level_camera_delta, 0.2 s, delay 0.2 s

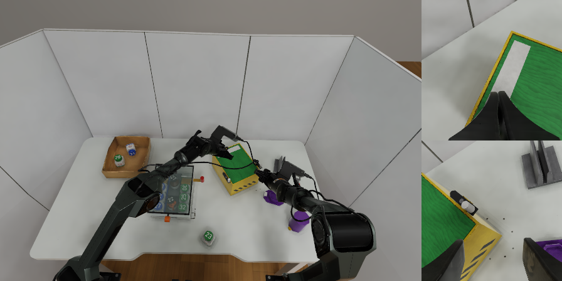R 252 784 483, -1 71 71, 87 35 -34, 52. L 66 779 624, 43 73 53, 78 0 -63, 0. Camera 923, 1 76 65, 100 -2 0

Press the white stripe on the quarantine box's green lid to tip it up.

R467486510516520527490 L496537503500500500500
